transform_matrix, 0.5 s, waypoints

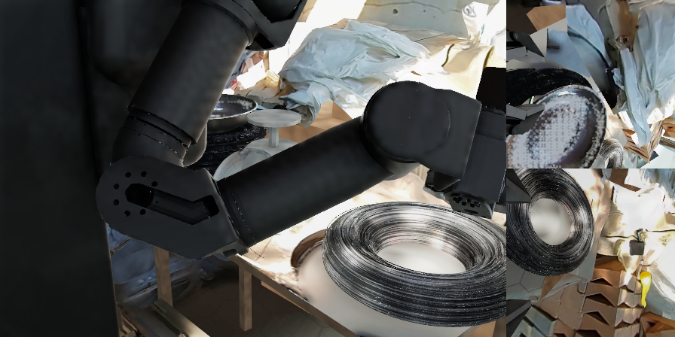R 259 -430 241, 76 30 -58, 37 -93 0, 107. L 280 515 248, 58 -53 -62, -57 -81 16, 55. Camera -372 -748 540, 55 75 -37, 81 -59 0
right matrix: 0.534 0.372 0.759 0.259 0.215 -0.928 0.304 -0.430 0.817 0.001 -0.576 0.241; gripper: 0.107
left matrix: 0.583 -0.571 0.577 0.280 -0.265 -0.806 -0.530 0.515 0.768 0.156 -0.621 0.248; gripper: 0.055

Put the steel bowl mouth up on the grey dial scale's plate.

left matrix: 0.824 -0.542 0.163 0.348 -0.202 -0.550 -0.810 0.483 0.529 0.635 -0.563 0.267; gripper: 0.042
